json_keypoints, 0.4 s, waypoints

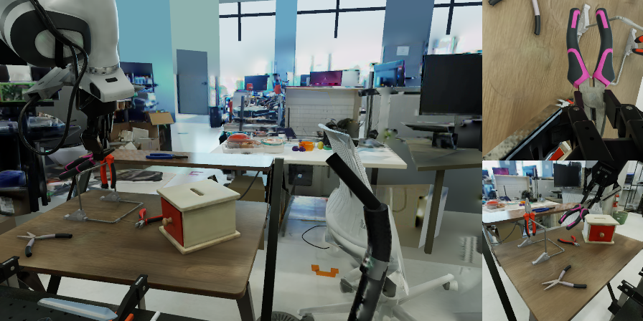R 550 97 213, 30 30 -91, 88 29 38, 27. Camera -56 -398 373, 94 25 -25, 26 -97 0
{"arm": {"points": [514.8, 61.1, 321.7, 529.4, 89.7, 203.7, 571.1, 103.5, 221.7]}}

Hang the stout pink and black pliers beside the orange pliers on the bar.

{"arm": {"points": [554.3, 155.0, 392.7, 605.3, 166.7, 284.2, 615.3, 182.0, 292.4]}}
